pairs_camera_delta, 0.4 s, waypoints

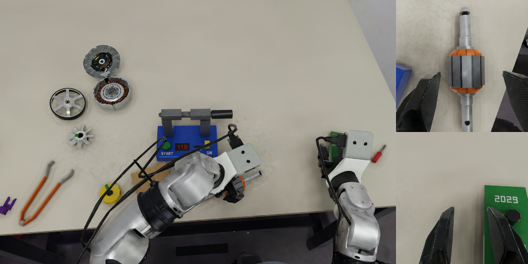R 293 36 694, 9 -59 80, 99 11 -3, 35. L 72 106 661, 46 26 85, 40 79 -46, 61. Camera 687, 0 -50 -87

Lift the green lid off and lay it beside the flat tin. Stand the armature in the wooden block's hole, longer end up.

R: position x=+49 y=+16 z=+1 rotation rx=+2.3 ry=+4.9 rz=+3.5 grip=+1 | L: position x=-1 y=-3 z=+0 rotation rx=-0.1 ry=-0.2 rz=+0.0 grip=-1
